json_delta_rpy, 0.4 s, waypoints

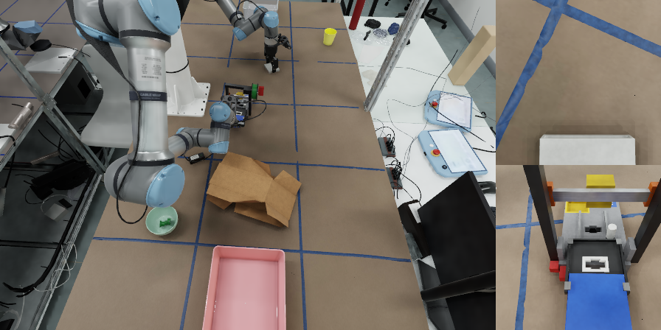R 286 -217 51, 9 57 -82, 99 -15 1, 30. L 466 308 5, 7 4 -100, 42 -91 -1, 87. Camera 413 -1115 1010, -4 57 -82, 100 6 0

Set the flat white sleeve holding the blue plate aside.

{"right": {"position": {"x": -5.2, "y": -32.1, "z": -1.1}, "rotation": {"roll": -0.1, "pitch": 0.1, "yaw": 0.0}, "grip": 0.00}, "left": {"position": {"x": -10.1, "y": -5.6, "z": 3.3}, "rotation": {"roll": 10.1, "pitch": -21.1, "yaw": -2.4}}}
